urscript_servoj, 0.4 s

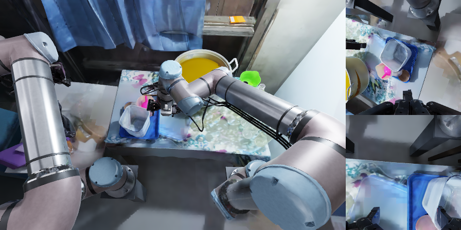R joints 125 -94 116 -117 -82 34, 279 94 197, 0 16 -99, -2 99 16, 88. L joints 113 -114 101 -79 -114 7, 287 448 421, 21 -36 -91, -23 88 -40, 0. Camera -163 18 969, 50 3 -87, 2 -100 -2
servoj([2.1774, -1.6320, 2.0310, -2.0504, -1.4335, 0.5977]) # right
rq_move(0) # right
servoj([1.9664, -1.9939, 1.7569, -1.3858, -1.9971, 0.1151]) # left
rq_move(254) # left

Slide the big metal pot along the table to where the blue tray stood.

servoj([2.1798, -1.6323, 2.0282, -2.0494, -1.4338, 0.5996]) # right
